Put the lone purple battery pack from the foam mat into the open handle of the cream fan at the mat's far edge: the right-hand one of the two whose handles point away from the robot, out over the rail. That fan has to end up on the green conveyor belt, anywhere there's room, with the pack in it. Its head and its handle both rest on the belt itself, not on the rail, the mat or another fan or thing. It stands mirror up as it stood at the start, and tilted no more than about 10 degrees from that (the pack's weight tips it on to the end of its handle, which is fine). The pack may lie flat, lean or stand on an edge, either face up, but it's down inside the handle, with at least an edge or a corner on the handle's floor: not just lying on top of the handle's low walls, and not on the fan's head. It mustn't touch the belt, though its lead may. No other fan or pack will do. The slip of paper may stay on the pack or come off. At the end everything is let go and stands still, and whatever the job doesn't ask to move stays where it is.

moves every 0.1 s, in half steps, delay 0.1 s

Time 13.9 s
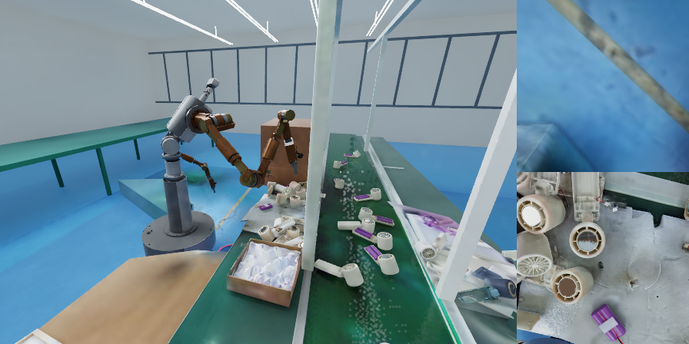C520 R546601522527596497491500400084e494602492 L385743772521597509542499409084e302628739 E494537

E286607
E357536
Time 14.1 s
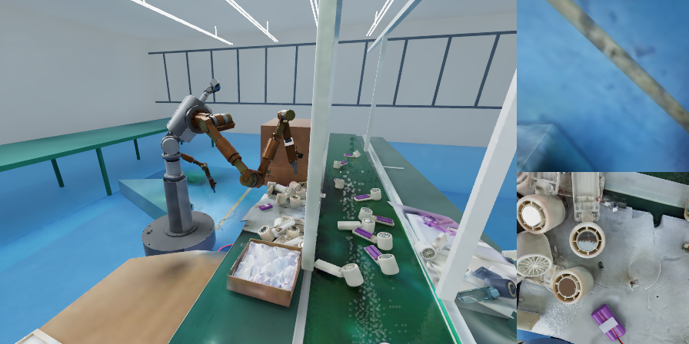C520 R546601522527596497491500400084e494602492 L385743772521597509542499409084e302628739 E470556

E428505
E482501
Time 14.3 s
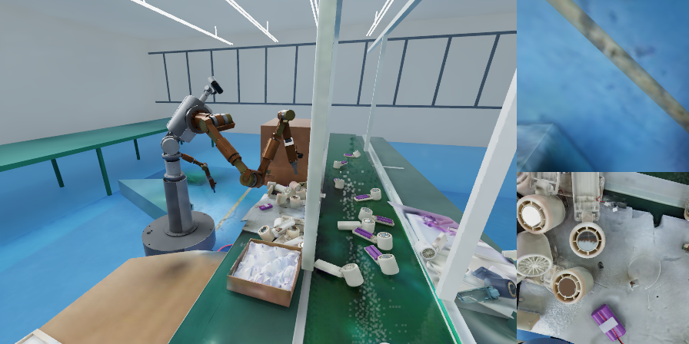C520 R546601522527596497491500400084e494602492 L385743772521597509542499409084e302628739 E451562

hold
hold
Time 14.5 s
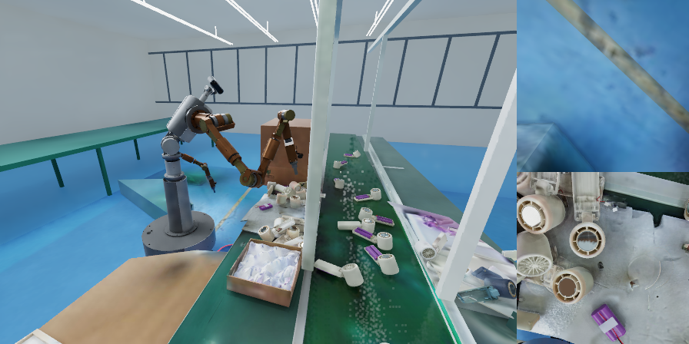C520 R546601522527596497491500400084e494602492 L385743772521597509542499409084e302628739 E448562

R480518499500490504500
R460534500498482507500
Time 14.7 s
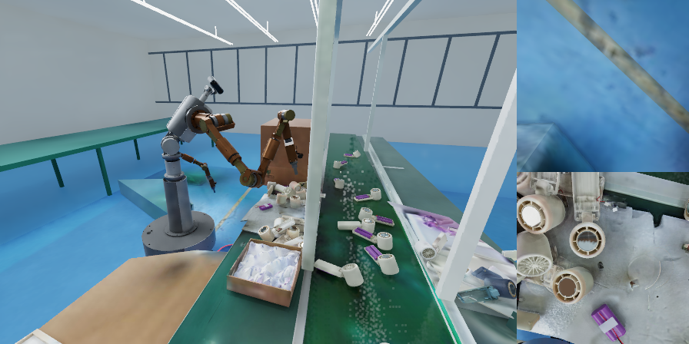C520 R545602522526596498492500400084e493602492 L385743772521597509542499409084e302628739 E448562

R432556502496472512489
R417568501496466517489e414526470
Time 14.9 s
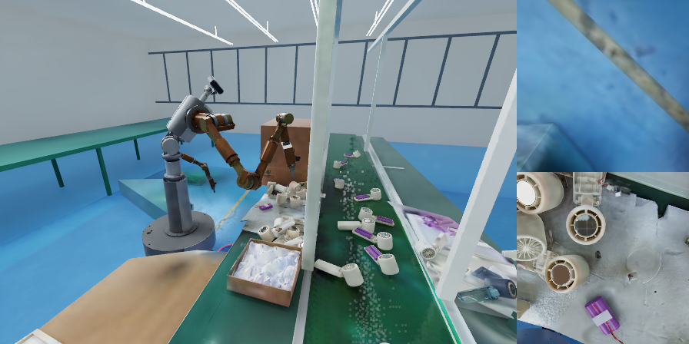C520 R540606522523597499501498400080e488605491 L385743772521597509542499409084e302628739 E448562

R411576502496462518488e400520463
R411576502496460517491
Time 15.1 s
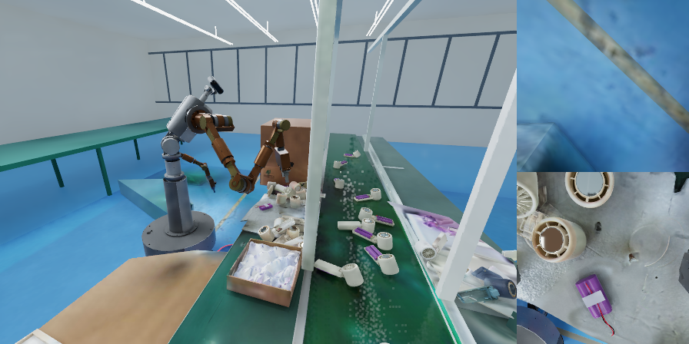C520 R531614523517599500515497401071e479608489 L385743772521597509542499409084e302628739 E448562

R423572499497466514493
R435566499499474513495
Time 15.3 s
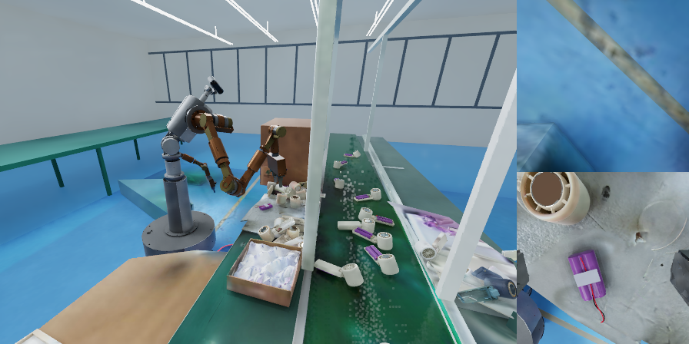C520 R522622523511599500530497405064e469611486 L385743772521597509542499409084e302628739 E448562

R442566500496478512500
R449568500497478510500e425498481
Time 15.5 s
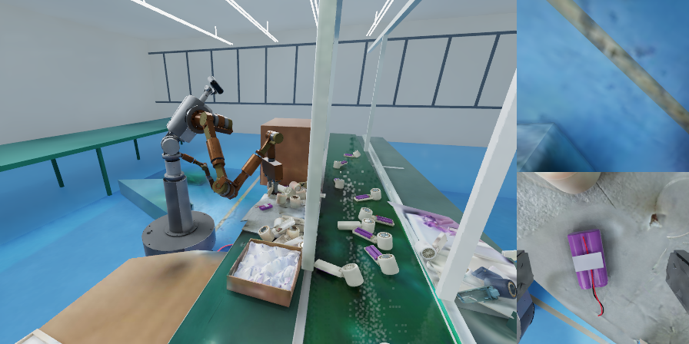C520 R516629523507600501539498408062e460612485 L385743772521597509542499409084e302628739 E448562

R458560501499480509500e435492482
R465550498497484510500
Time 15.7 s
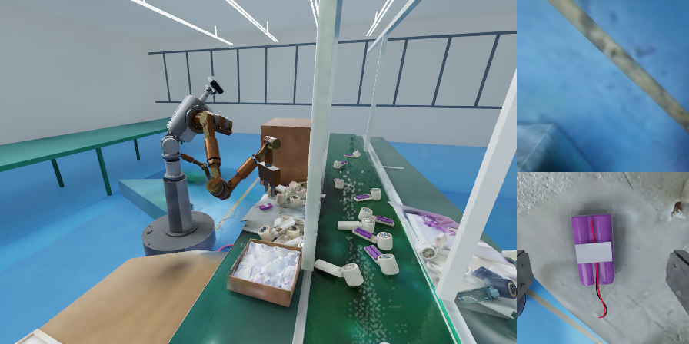C520 R511636523504600500547499412061e453612483 L385743772521597509542499409084e302628739 E448562

R482526498500492504500
R496506500
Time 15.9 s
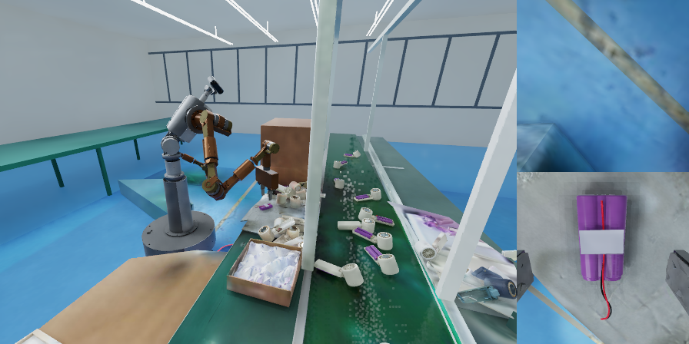C520 R508640523501600500552499414061e449612482 L385743772521597509542499409084e303628739 E448562

hold
hold
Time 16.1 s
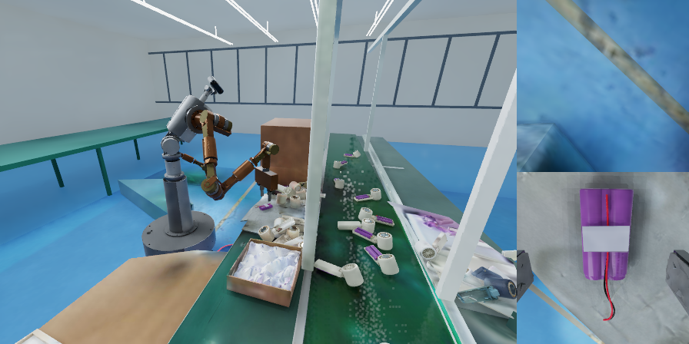C520 R507641523500600500552500415061e447612482 L385743772521597509542499409084e303628739 E448562

hold
R493526494498500501494
R489554487498502501494
R490550491500502500495
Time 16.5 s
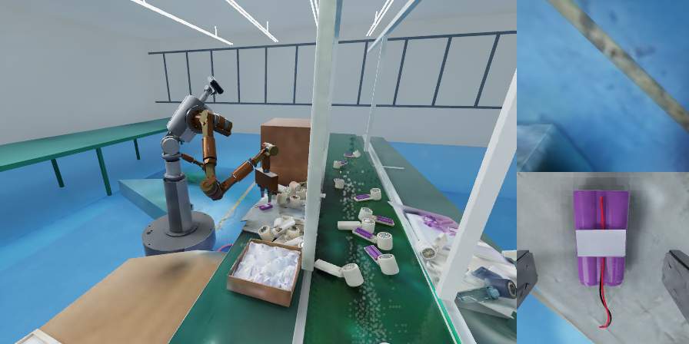C520 R507644523501600499552499414057e445612483 L385743772521597509542499409084e303628739 E448562

R494536496
R497530497e481494494
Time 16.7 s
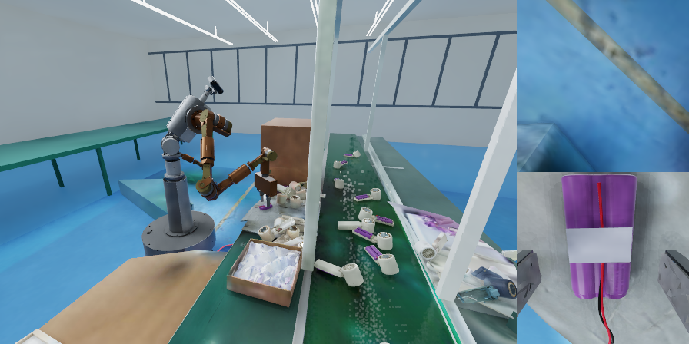C520 R506649522501600500551499414054e440613483 L385743772521597509542499409084e303628739 E448562

R497528499e485492493
R497516499498500501460
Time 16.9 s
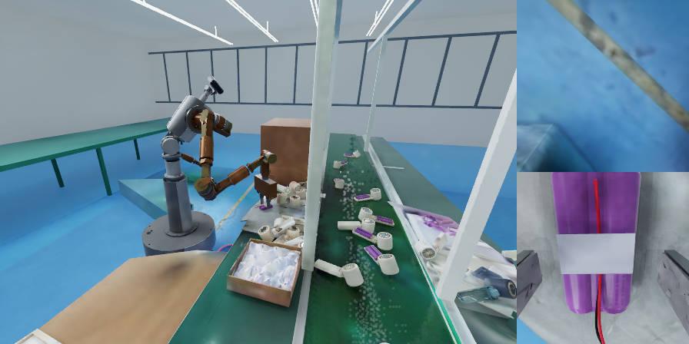C520 R506652522501600500552499414053e438612483 L385743772521597509542499409084e303628739 E448562

R499504498500500500460
R502500499500500500465
